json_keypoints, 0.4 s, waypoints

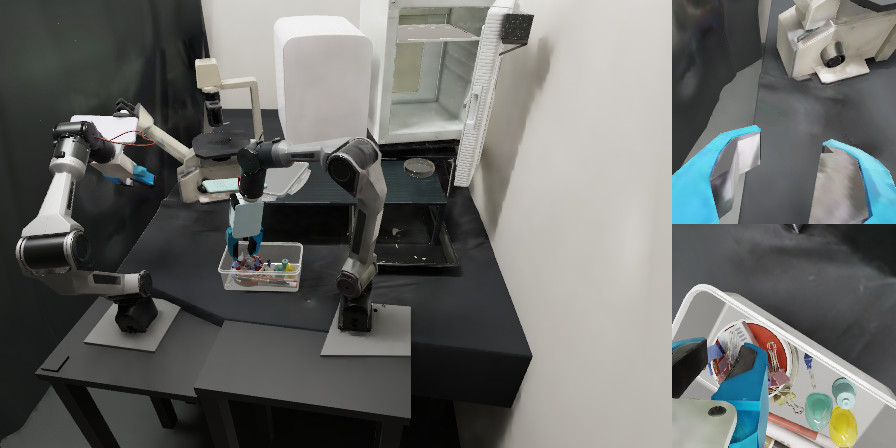R 144 28 69, 11 20 -97, 51 -85 -11, 28. L 270 324 202, 72 2 -69, 6 -100 3, 40. Camera -714 -240 786, 81 2 -58, 3 -100 1
{"right": {"points": [130.7, 3.9, 185.6, 132.0, 48.5, 71.6, 156.8, 7.2, 66.0]}, "left": {"points": [183.0, 321.2, 285.3, 271.6, 294.0, 203.2, 267.7, 354.3, 201.3]}}

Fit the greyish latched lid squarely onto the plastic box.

{"right": {"points": [132.3, 4.6, 186.2, 134.5, 50.0, 72.5, 159.7, 8.0, 66.9]}, "left": {"points": [183.0, 321.3, 285.3, 271.6, 293.7, 203.4, 267.7, 354.6, 201.4]}}
